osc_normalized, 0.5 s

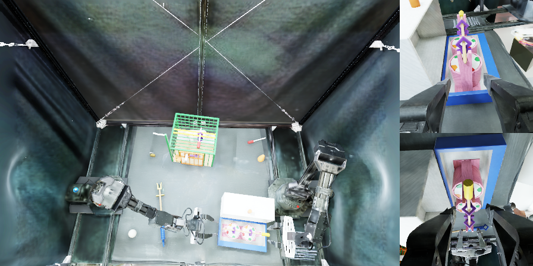R -183 -316 156, 5 41 -91, -99 12 0, 37. L -156 -84 109, -11 -97 -23, -99 12 -1, 44. Camera -216 10 1234, 44 -1 -90, 1 -100 2

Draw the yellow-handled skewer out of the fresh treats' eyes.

[0.005, 0.021, -0.161, -0.001, 0.009, -0.004, -0.07, -0.001, -0.128, -0.001, 0.003, -0.003, 0.016, -0.47]
